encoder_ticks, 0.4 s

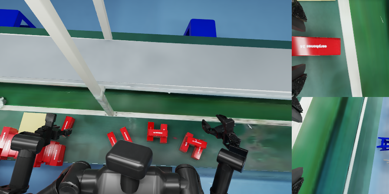R joints 25 -28 -46 -132 -16 54 54, 382 -439 159, 77 31 -56, 37 -93 0, 82. L joints 48 52 56 -130 63 75 -9, 276 479 78, 40 -7 -91, -17 -99 0, 64. Camera 71 -46 1277, 35 1 -94, 5 -100 1
2327,1734,1524,545,1870,2664,2658,82,2599,2643,2682,566,2764,2906,1945,64

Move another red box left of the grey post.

2327,1734,1524,545,1870,2664,2658,82,2514,2653,2686,570,3218,3020,2398,64
